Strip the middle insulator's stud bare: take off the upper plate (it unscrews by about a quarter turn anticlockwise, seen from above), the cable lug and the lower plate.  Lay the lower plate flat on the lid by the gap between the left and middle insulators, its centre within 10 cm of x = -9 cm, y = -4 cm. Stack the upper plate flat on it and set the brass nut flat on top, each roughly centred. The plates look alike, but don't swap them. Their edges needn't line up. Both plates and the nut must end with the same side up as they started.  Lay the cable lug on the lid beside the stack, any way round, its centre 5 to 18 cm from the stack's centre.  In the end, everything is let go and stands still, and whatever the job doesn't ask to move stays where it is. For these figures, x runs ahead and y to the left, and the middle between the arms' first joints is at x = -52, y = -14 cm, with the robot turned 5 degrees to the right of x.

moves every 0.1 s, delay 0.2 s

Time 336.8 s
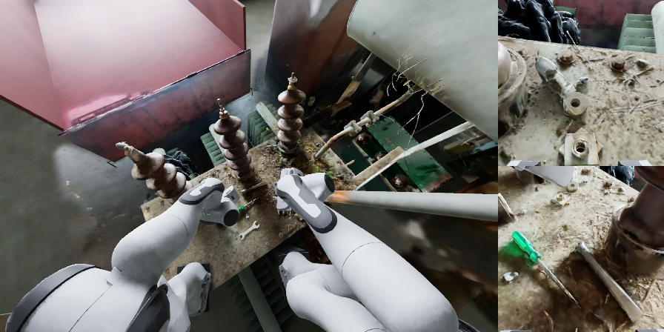C567 R534691296447584511521500598052e566576198 L455715293461580546577500564040e440580216

done
